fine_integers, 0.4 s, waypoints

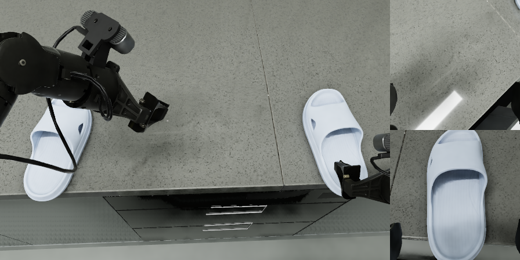R 197 -285 101, 69 7 -72, 9 -100 -1, 99. L 286 103 189, 35 -48 -80, -66 -74 15, 99. Camera 2 18 633, 45 -1 -89, -2 -100 0
19715,-28482,10139,-28738,-1205,-11635,9912,28648,10255,18905,25334,-8982,7292,9934

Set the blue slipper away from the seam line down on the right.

done
